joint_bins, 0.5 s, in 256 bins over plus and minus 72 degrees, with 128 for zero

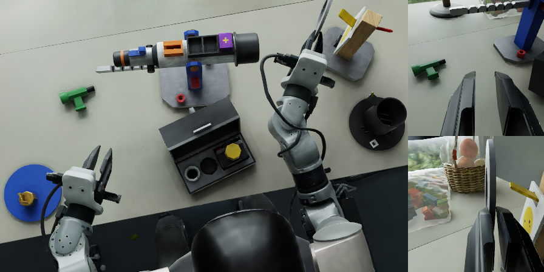R joints -19 -10 6 -14 13 23 -45, 379 -233 143, 85 -53 0, -53 -85 -1, 5. L joints 22 28 30 -43 -32 35 -35, 251 191 116, 87 -42 -25, -43 -90 0, 16. Camera 77 42 933, 20 -4 -98, -21 -98 0

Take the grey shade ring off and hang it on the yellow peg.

122 131 126 137 126 126 123 0 128 128 128 128 128 128 128 51
